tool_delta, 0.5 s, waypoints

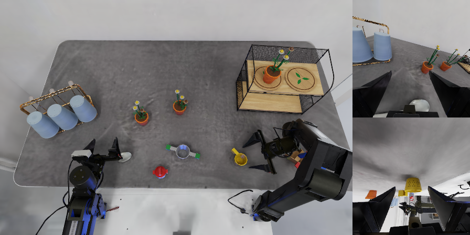R 285 847 206, -68 72 -10, 15 0 -99, 80. L -280 771 248, 9 26 96, 96 -27 -1, 94. Camera 887, -1 91 41, 100 1 0

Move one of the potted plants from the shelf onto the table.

R492469440510536447502
